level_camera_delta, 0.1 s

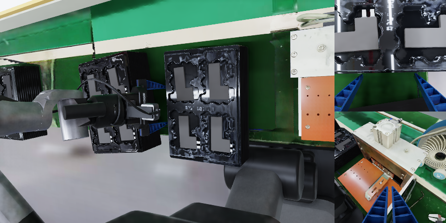R 137 532 -64, -52 67 54, 70 -2 71, 7. L -458 717 -113, 43 90 2, 6 -1 -100, 101. Camera 781, -52 84 -15, 85 53 0

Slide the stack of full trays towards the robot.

R486501496499493499499 L503511500500500500500
